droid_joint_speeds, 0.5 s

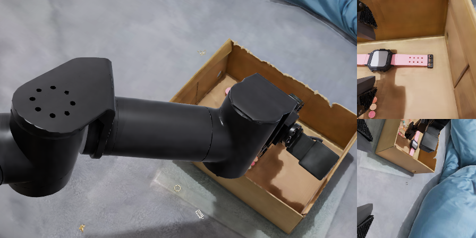R joints 20 -16 -18 -161 -50 81 -20, 373 -216 203, 80 15 -58, 18 -98 -1, 82. L joints -73 3 -100 -52 3 39 -37, 638 6 38, 47 -6 -88, -86 21 -47, 61. Camera 172 -36 840, 41 25 -88, 51 -86 0

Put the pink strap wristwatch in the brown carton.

[0.00, 0.00, 0.00, 0.00, 0.00, 0.00, 0.00, 0.00, -0.27, 0.33, 0.03, -0.86, 0.04, 0.51, -0.18, 0.24]
